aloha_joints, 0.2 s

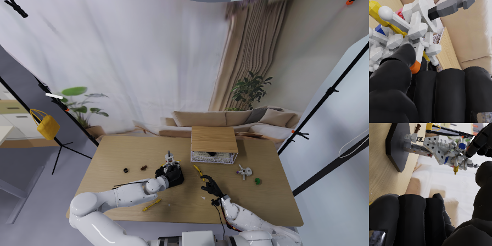R joints -83 -38 31 -96 23 -30 -29, 394 -94 151, 19 92 33, -94 8 32, 68, tips -22 -104 214, -5 -187 211, -20 -127 106, -7 -125 94, 13 -116 90. L joints -3 -32 33 -120 106 1 -12, 481 102 240, 79 21 -58, 26 -97 0, 9, tips -8 144 202, 7 154 193, -19 130 105, -5 128 94, 12 123 87. Camera -52 61 1270, 67 -4 -74, -5 -100 1
[-0.054, -0.563, 0.578, -2.100, 1.852, 0.014, -0.217, 0.10, -0.008, 0.144, 0.202, 0.007, 0.154, 0.193, -0.019, 0.130, 0.105, -0.005, 0.128, 0.094, 0.012, 0.123, 0.087, -1.440, -0.661, 0.536, -1.673, 0.406, -0.529, -0.501, 0.69, -0.022, -0.104, 0.214, -0.005, -0.187, 0.211, -0.020, -0.127, 0.106, -0.007, -0.125, 0.094, 0.013, -0.116, 0.090]

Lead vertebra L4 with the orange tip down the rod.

[-0.052, -0.563, 0.580, -2.100, 1.856, 0.017, -0.221, 0.07, -0.008, 0.144, 0.202, 0.007, 0.154, 0.193, -0.019, 0.130, 0.105, -0.005, 0.128, 0.094, 0.012, 0.123, 0.087, -1.440, -0.661, 0.536, -1.673, 0.406, -0.529, -0.501, 0.71, -0.021, -0.104, 0.214, -0.005, -0.187, 0.210, -0.020, -0.127, 0.106, -0.007, -0.125, 0.094, 0.013, -0.116, 0.090]
